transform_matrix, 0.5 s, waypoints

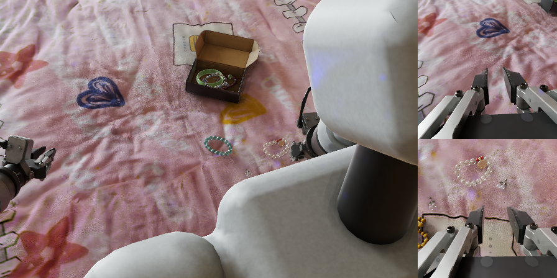R 326 -165 68, 33 -6 -94, -21 -98 -1, 33. L 498 388 134, 68 -39 -62, -51 -86 -1, 19. Camera -133 220 1021, 51 -17 -84, -33 -94 -1
right matrix: 0.920 -0.212 0.330 0.326 -0.202 -0.977 -0.063 -0.165 0.336 -0.009 -0.942 0.068; gripper: 0.033
left matrix: 0.532 -0.505 0.680 0.498 -0.316 -0.863 -0.394 0.388 0.786 -0.005 -0.619 0.134; gripper: 0.019

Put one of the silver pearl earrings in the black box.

right matrix: 0.827 -0.476 0.300 0.356 -0.449 -0.880 -0.158 -0.181 0.339 -0.004 -0.941 0.056; gripper: 0.032
left matrix: 0.532 -0.505 0.680 0.498 -0.316 -0.863 -0.394 0.387 0.786 -0.005 -0.619 0.134; gripper: 0.021
